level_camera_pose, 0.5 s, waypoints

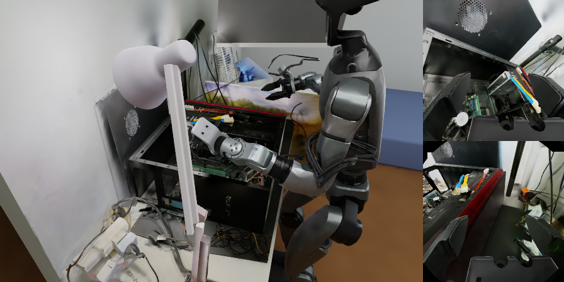R 214 467 1008, -95 30 -6, -4 6 100, 82. L -48 437 677, -68 13 72, 54 -58 61, 82. Camera 679, 0 57 82, 100 0 0
R554617502405530494496506600082 L488609419432513572554442561082

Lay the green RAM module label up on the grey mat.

L496628442446555563542452577082
